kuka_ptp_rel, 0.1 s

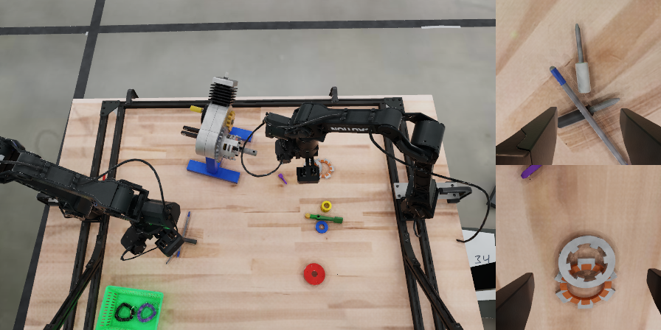R joints -22 112 80 -65 4 -22, 137 -164 79, 2 -11 -99, 100 -1 2, 71. L joints -13 75 37 -36 10 117, -86 231 71, -22 -23 -95, 64 70 -32, 39. Camera -276 -16 1053, 38 2 -92, 0 -100 -3

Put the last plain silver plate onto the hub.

R: PTP_REL {A1 0.00, A2 1.73, A3 1.28, A4 -1.32, A5 0.12, A6 -1.43}
R: GRIP(65.5)
